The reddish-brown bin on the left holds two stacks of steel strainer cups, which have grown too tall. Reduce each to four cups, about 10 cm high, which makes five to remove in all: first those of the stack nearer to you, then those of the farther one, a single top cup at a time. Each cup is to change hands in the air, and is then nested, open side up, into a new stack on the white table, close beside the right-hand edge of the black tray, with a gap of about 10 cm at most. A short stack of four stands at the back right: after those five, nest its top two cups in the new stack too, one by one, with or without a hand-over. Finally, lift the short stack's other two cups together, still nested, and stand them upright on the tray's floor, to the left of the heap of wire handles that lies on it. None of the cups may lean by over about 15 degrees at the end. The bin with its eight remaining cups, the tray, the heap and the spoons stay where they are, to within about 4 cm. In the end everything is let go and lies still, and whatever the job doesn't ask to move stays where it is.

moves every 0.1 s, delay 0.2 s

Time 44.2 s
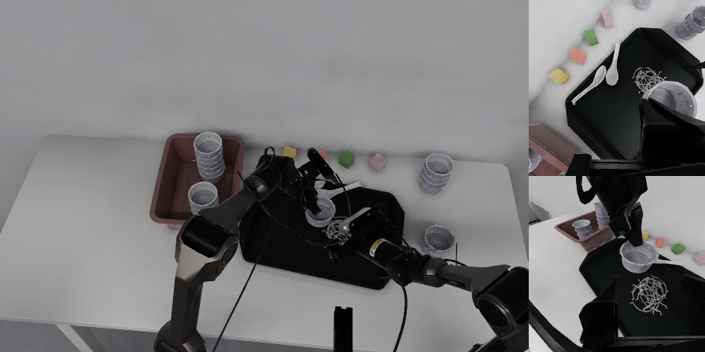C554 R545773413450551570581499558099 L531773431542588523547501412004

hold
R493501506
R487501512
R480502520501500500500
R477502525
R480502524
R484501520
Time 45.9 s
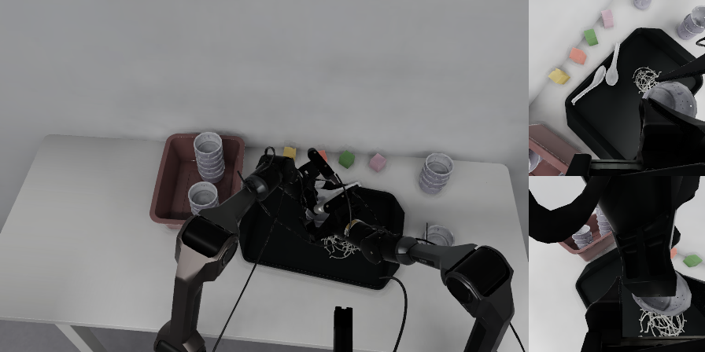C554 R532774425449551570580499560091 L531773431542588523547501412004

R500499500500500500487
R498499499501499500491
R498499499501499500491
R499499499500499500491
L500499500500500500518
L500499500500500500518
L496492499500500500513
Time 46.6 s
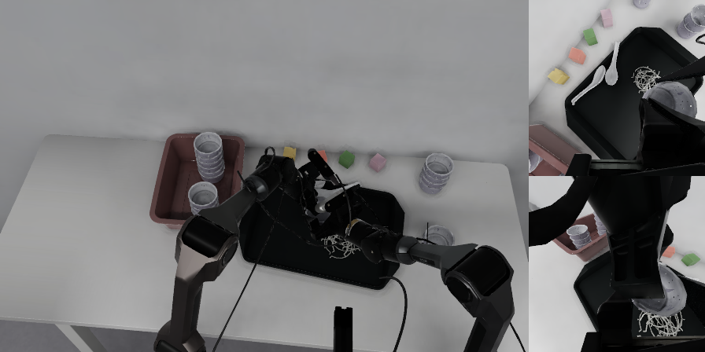C554 R533774426450551570581499558076 L531773431542588523546501411006

L492485498
L486478497
L482472497
R508500500500503500490 L470477506500494500500
R515500500500504500490 L462484513500488501500
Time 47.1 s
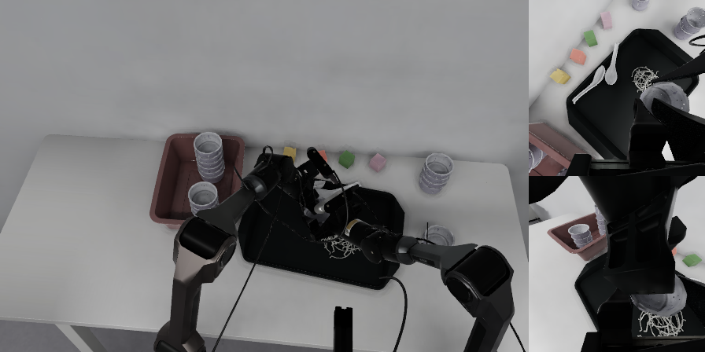C554 R533775426450551569580498559076 L529770430542588523546501411021

R515501499500504500490 L469491512499489501500
R525502498499506500490 L466497513499488501500
R535502499499509500490 L463499515499487502500
R538502500499510500490 L462499516499486502500
R541502500499511500490 L460499519500485502505
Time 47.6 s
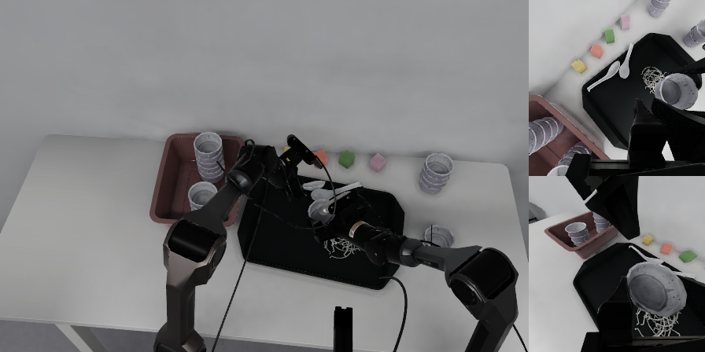C554 R537775424452553570582499557075 L519764435540587529558500418021

R544502499499512500490 L458498520500484501505
R544502499499512500490 L460498519501485501500
R545503498499512500490 L459498520501485501500
R547503498499512499490 L459497520501484501500
R544502498500512499490 L461497519500485502500
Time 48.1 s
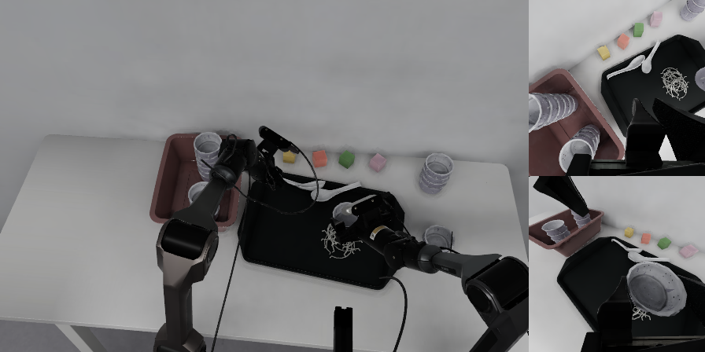C554 R553776423463556574589500545075 L505764443533588535574500432026

R545503498499512499490 L460497521500485502500
R547503498499512499490 L459498523500485502500
R545503498499512499490 L460502520499485502500
R545504496499512499490 L459504519499485502500
R546506495498511499490 L458503519499484501500
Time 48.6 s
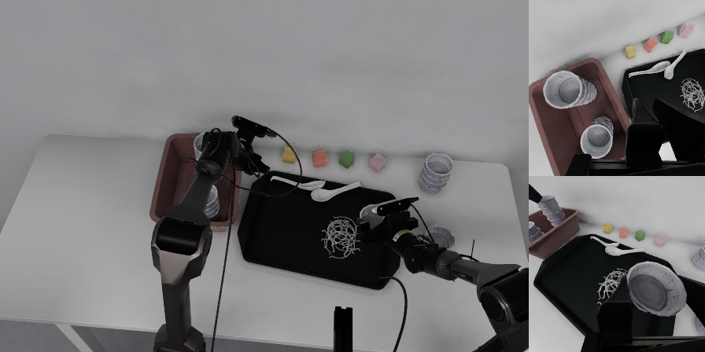C554 R570777422475557578595500530075 L491763452524587543586501450026

R544506495498511499490 L460502519499485501500
R544506494497511500490 L459502519499485502500
R544507493497511499490 L458503520498485502500
R542507493497511499490 L460504517498485502500
R541507493497510499490 L460504516498485502500
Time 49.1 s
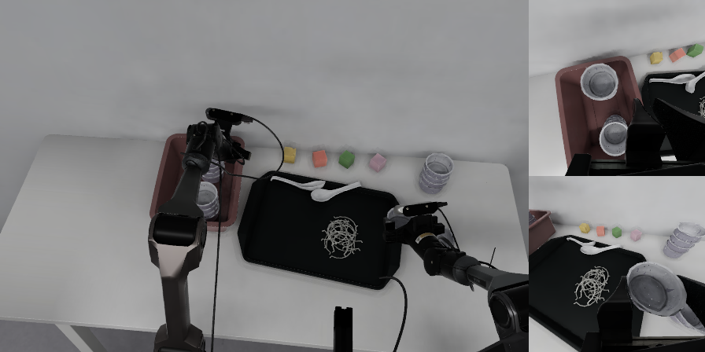C554 R588778420488559580599500515075 L477763461515587548595500469026

R539507493497510499490 L461503515498486502500
R536507493497509500490 L464503514498487501500
R529506493497507500490 L470503510498489501500
R523506494497506500490 L474503508498491502500
R518506494497504499490 L478503506497493502500
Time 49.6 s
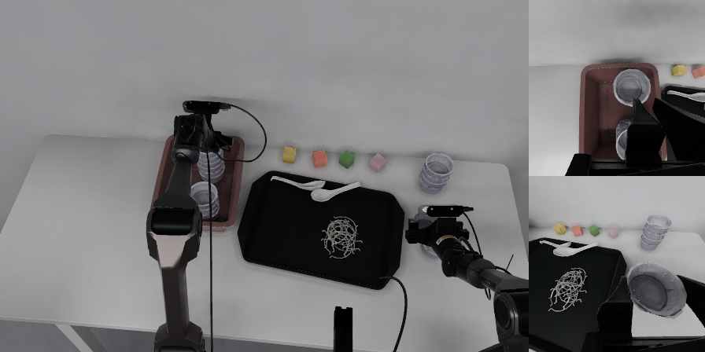C554 R602779419498561579600499503075 L465763468507587550599500486026

R516505494498504499490 L480503505497494502500
R514504495498503500490 L482503503498495502500
R512504495499503500490 L483503502498495502500
R511505495498503500490 L484503502498495502500
R511504495499503500490 L484502502498495501500
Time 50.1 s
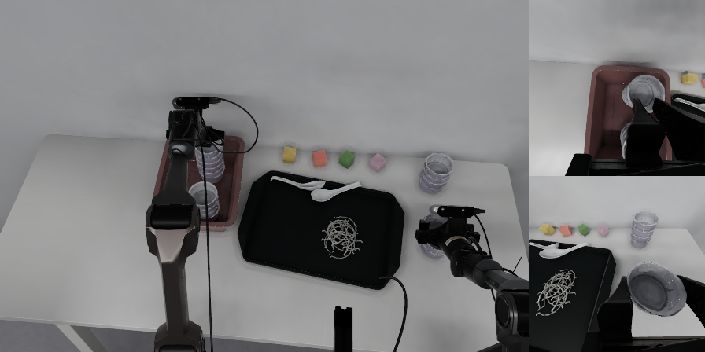C554 R609780418503562578600499497075 L459763472502587549600500496026

R511504495499503499490 L484503502498496501500
R508504496 L486503500498497502500
R505503496 L489502499498498502500
R504503497 L491502498498498502500
R504503497 L492502498
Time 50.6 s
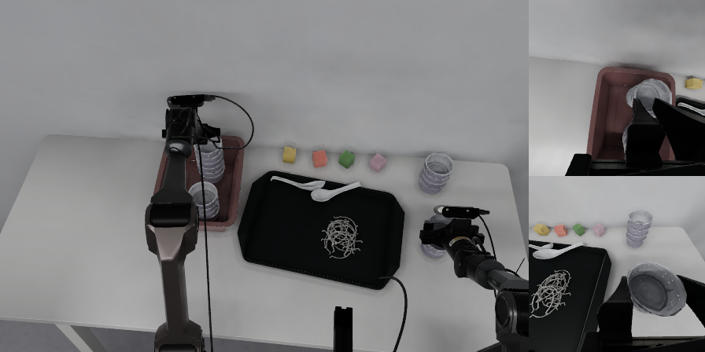C554 R612780418505563578600499494075 L456763474500587549600500501026

R504503497 L492503498
R504503497 L493503497
R503502497 L494502498
R502501498 L495501499
L497501499
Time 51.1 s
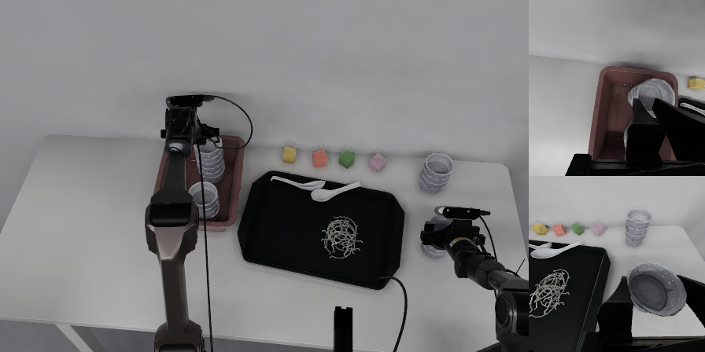C554 R613781417506563577600498493075 L454764473498587549600501502026

hold
hold
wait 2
R500503501
R500507502
R500511502 L501503502
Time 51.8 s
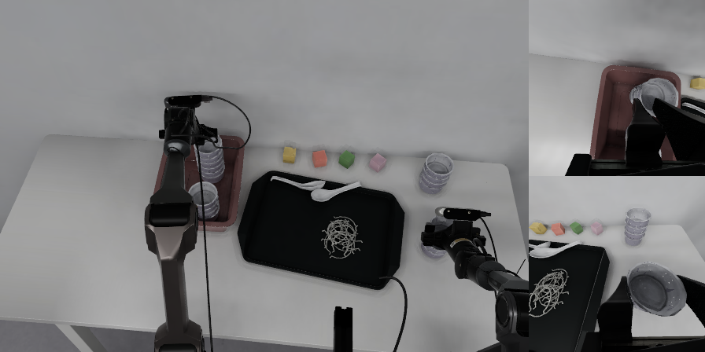C554 R613781417507563577600498493075 L453764473497588548600502502026

R500515501 L501506504
R500516500 L501508506
R499516500 L502510507
R499516500 L502509509
R499516500 L502507509502501500500
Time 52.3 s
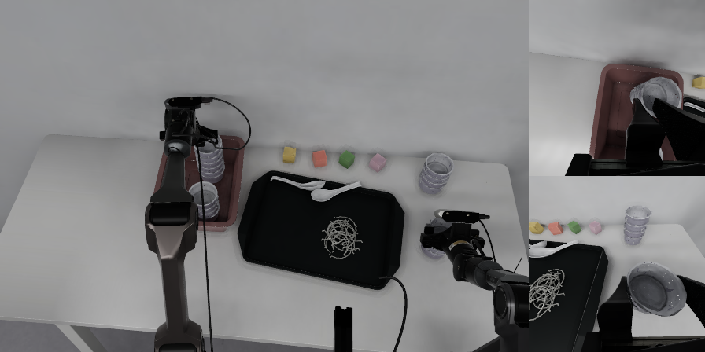C554 R614784417507562578600498492075 L453766473497589546600502502026

R499513505 L503507509
R499510509 L503507508
R499508507503499500490 L503507507
R499505505509499500490 L503508506
R498504502512499500490 L503506505
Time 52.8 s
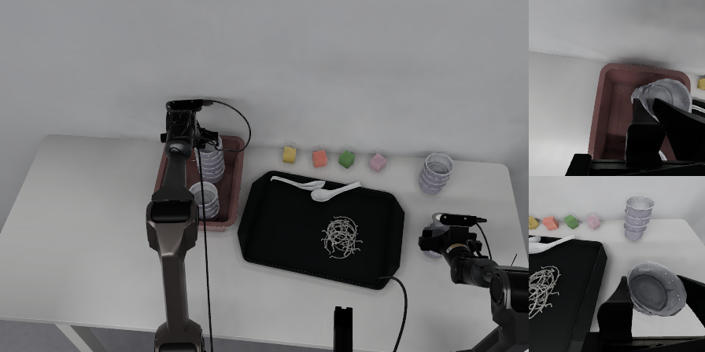C554 R614789418507563577600498492075 L453770475497588546600502503026

R498506498513499500490 L503504504
R497505496509499500490 L503502503
R497503495504499500490 L503500503
R497502496 L503500503501501500494
R497503497 L503500502501501500494
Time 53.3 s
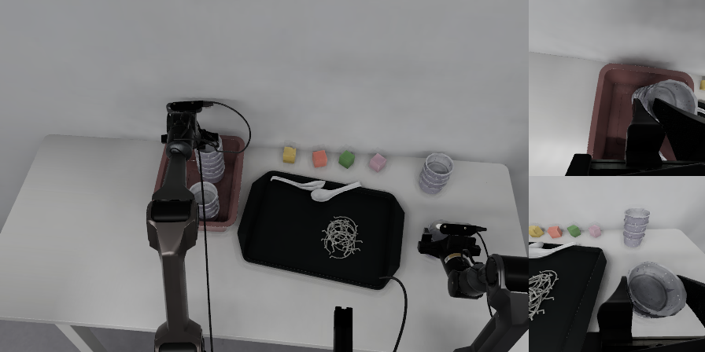C554 R614790418508551586600498492075 L453772476497588547600502503026

R497503498499499501525 L502500501501501500477
R497502499500499501525 L501499501501501500479
R497502499500499501516 L501500500500501500493
R497502499
R497503499
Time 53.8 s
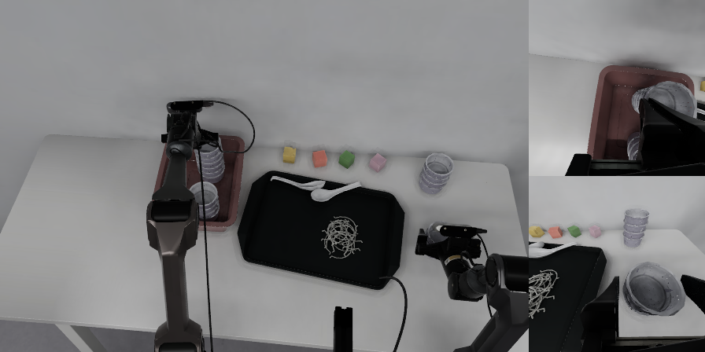C554 R614790417508550586600498492098 L453772477497588548600502502005

R498503499
R498503500
R499496499 L500491499
R499488498 L500481499
R499478495 L501469500501500499496
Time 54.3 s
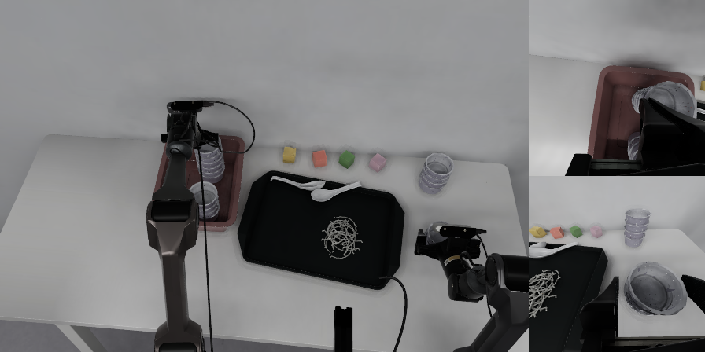C554 R614790417507550586600498492099 L453772477497588548600503502005

R499472494 L501460500502500499496
R499470494 L508462495502502500496
R499469494 L515466490502505500496
R492475497499498500500 L526476484502510500496
R483482498499495500500 L536483480502514500496
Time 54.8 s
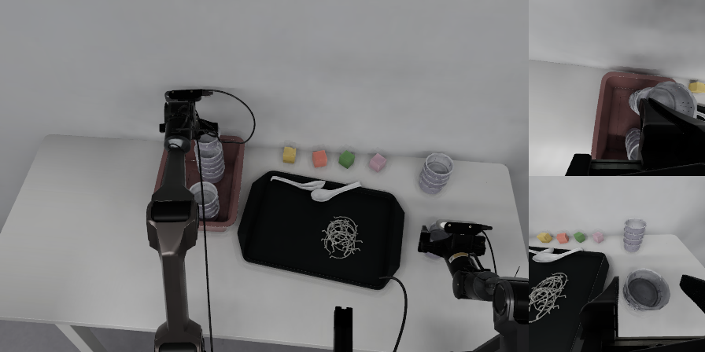C554 R613781414507550586600499493099 L454762476498587549600502501005

R478487499499494500500 L541490478501516500496
R473490500500492500500 L542493480502516500496
R468492501500491500500 L542494480502516499496
R465493501501490500500 L542494480502516499496
R476493501501493500500 L529493487502511499496
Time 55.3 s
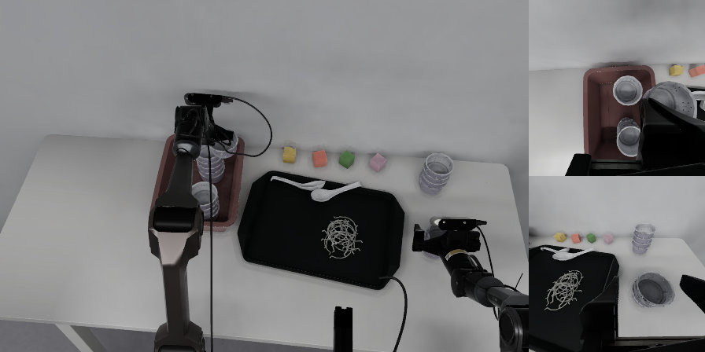C554 R605776413500551586600499501099 L467758468507588548598502482005

R475493501501493500500 L528495486502511500496
R470493502501492500500 L531498484502512500496
R464493501501490500500 L537500481502514500496
R464494501500490500500 L541501480502516499496
R463496501500489500500 L541502479502516499496
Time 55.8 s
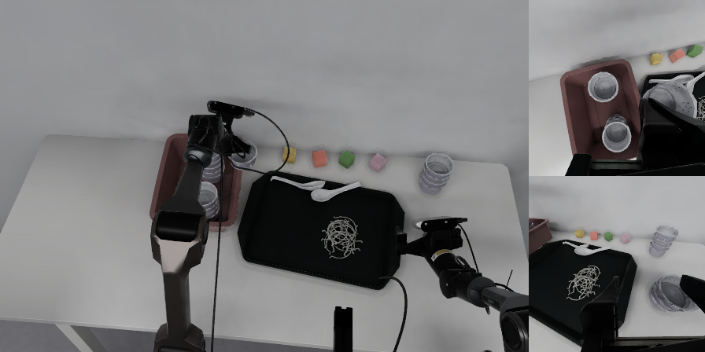C554 R593775413489551586599498514099 L480760460515588545593502464005

R463497501499489500500 L540503479502516499496
R474498501499493500500 L529500486502510499496
R473498501499493500500 L529501486502510499496
R470499500499492500500 L531502484502512499496
R465498500499490500500 L537504481502514499496
